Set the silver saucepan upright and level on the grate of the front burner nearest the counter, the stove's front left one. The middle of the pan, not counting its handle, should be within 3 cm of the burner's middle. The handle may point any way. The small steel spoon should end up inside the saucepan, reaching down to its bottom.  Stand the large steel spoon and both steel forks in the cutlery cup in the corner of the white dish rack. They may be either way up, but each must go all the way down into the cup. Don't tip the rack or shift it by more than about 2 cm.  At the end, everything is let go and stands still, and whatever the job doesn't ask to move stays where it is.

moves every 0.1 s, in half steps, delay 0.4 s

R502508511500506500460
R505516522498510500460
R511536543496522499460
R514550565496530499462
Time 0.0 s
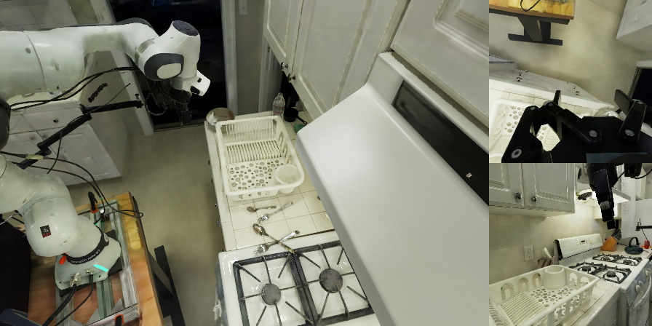C549 R436657431472595510452477585084e371576341

R514552567496530499471
R517556573496534499481
R520556576496536499490
R521552574496536499500
R522552578494536499500
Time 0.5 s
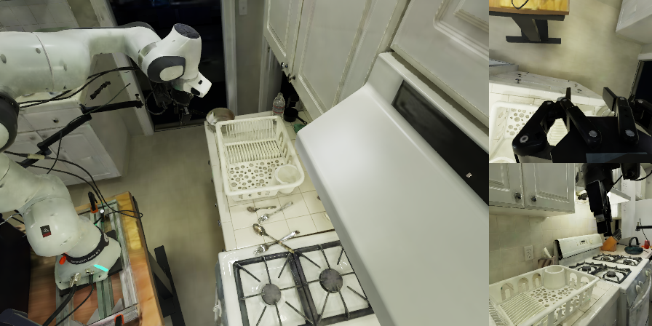C549 R437661436473596511460478589048e373576343

R525554581494538499500
R526552579494536499500
R526554579494536499500
R527556582492538498500
R526554577495536497500
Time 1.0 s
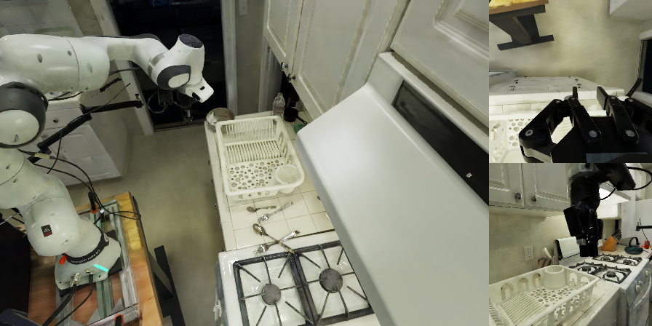C549 R439672449476596514479481596033e380578350

R527556582495538497500
R527558584494538499500
R526554579494536499500
R527556582494536499500
R529558584494538499500
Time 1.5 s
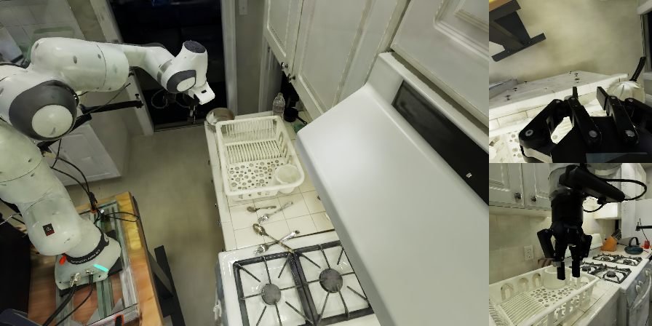C549 R442682462480597516501484599033e388582358

R527554580495536497500
R529558580495538497500
R531560583495538497500
R530556578495536497500
R531558583495538497500
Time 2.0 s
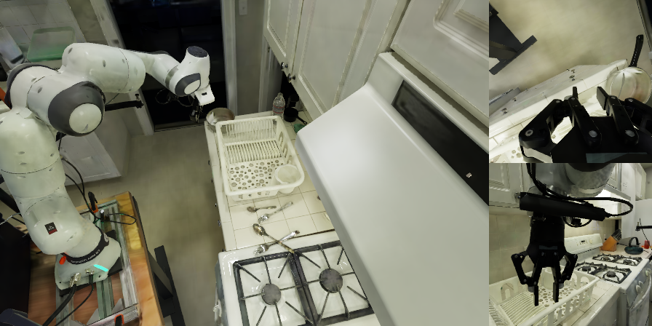C549 R445693475484597517523487597033e395588368

R532560585495538497500
R531558581495538497500
R530554576495534497500
R528548568495530497500
R528540559497526497500
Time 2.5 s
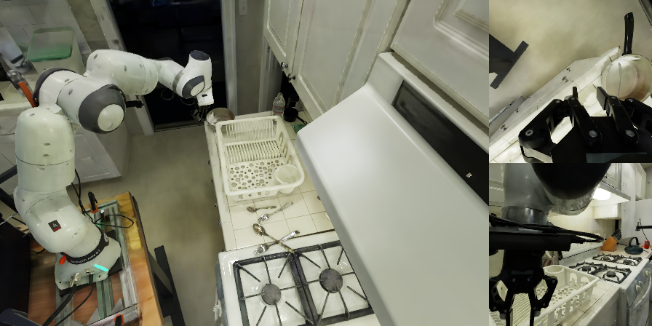C549 R447703487488598516543490590033e400597379

R524532548497522497500
R522524540497518497500
R518518531497514497500
R515514526496512499500
R512514521494510499500
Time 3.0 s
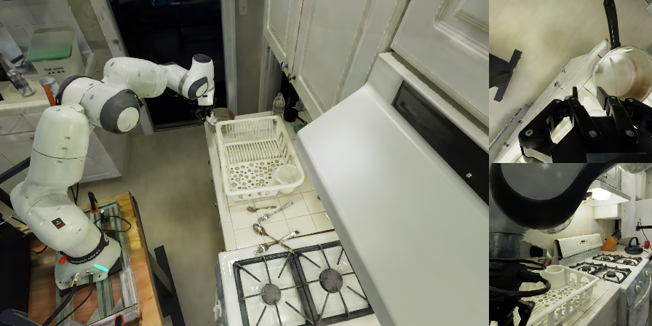C549 R450712499492598516559492580033e403607388

R513514517494510499500
R511514515494510499500
R510512512494510499500
R507508506494506499500
R506504501494504499500
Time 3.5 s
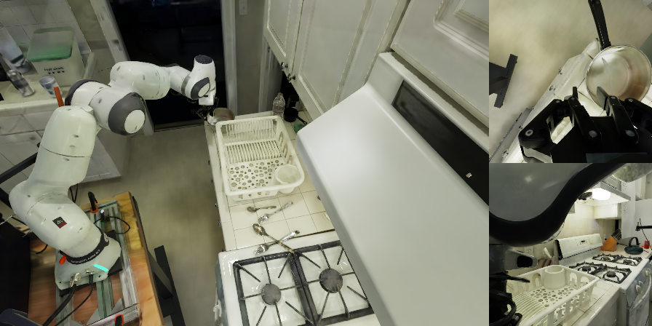C549 R452715504493598517565492576033e404613393

R505502497494504501500
R505500497494502501500
R503500495494502501500
R503500497
hold
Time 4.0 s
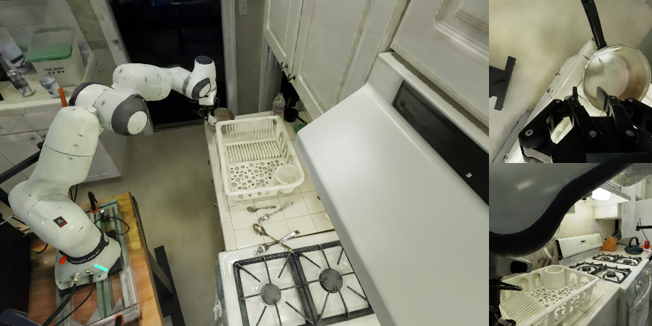C549 R453717506494598517567491573033e404616394

hold
hold
hold
hold
hold
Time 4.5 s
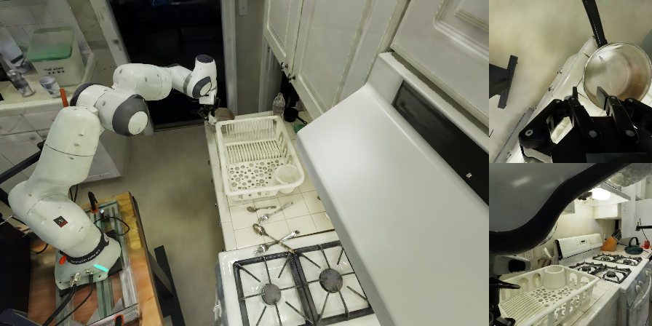C549 R453717506494599514568493573033e404617395

hold
R500512502
R497524503
R496552509
R497576516
R498564518
R503564523
R505560524505502495500
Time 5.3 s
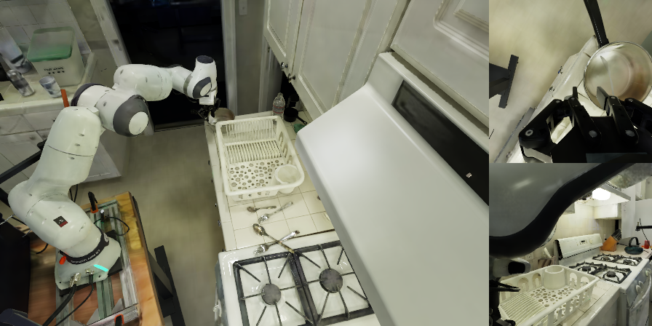C549 R453719506494599514568494573033e404618396

R507546522505502495500
R506534520507502495500
R506520518507500497500
R507508516507500497500
R507500514507500497466
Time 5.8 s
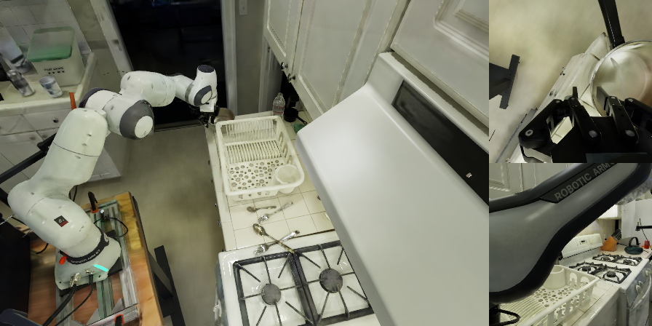C549 R451731506493599512568496573033e405624399

R507498514505500497466
R506500511505500497469
R504502509505500497478
R505504507504500499488
R501506504502500498491
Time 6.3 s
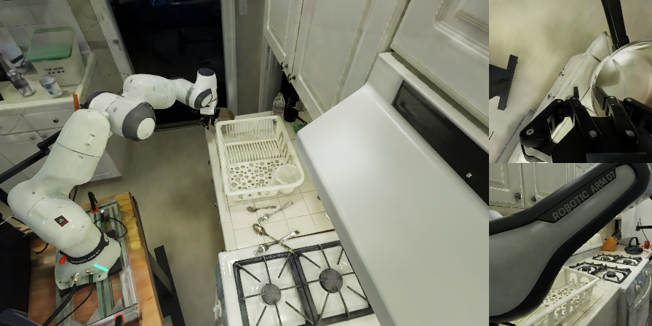C549 R452734507493599512568496573026e405626400

R500506500502500500492
R500506498500500500492
R498504498
R499504496
R499504496
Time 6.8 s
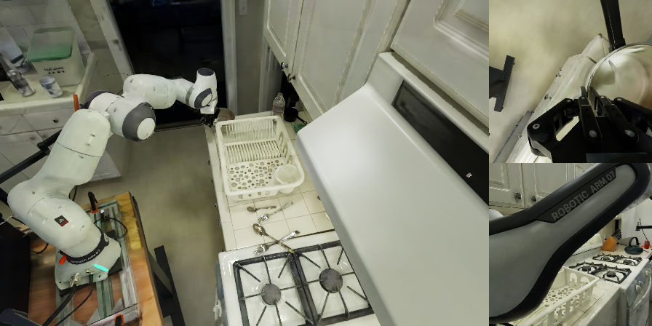C549 R452733509495599514568493573008e405627400

R499504496
R499500496502500498492
R499494496505500497492
R499474496508500493492
R496454491510500490492
R494418489508500492493
R493382486504498493493
R494348489
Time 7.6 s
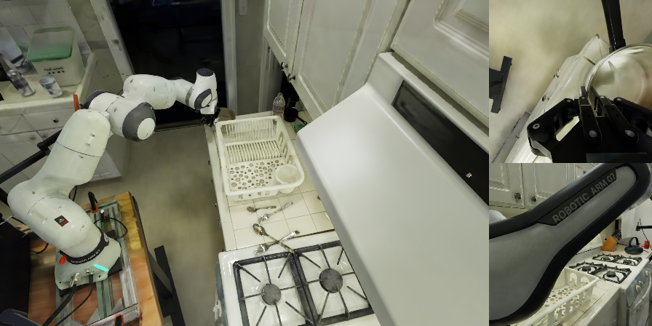C549 R453733510496599516568491572007e405626400

R494326489
R492360482
R492368472
R492374461
R493390459
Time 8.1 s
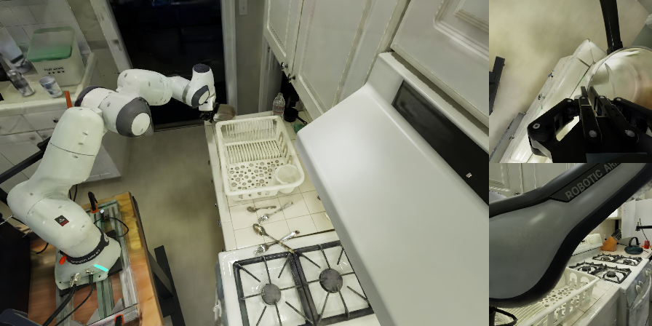C549 R454724511500598521568485572007e403620398

R493400459
R491424465
R490444471
R489460477
R488464481
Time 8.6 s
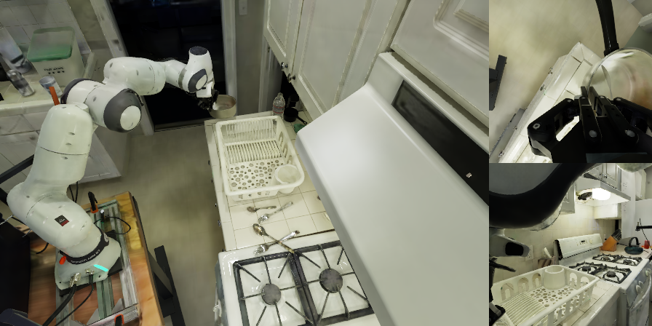C549 R454706509501598521567484572006e401611393

R491466486
R492472490
R495482497
R496496501
R497504503
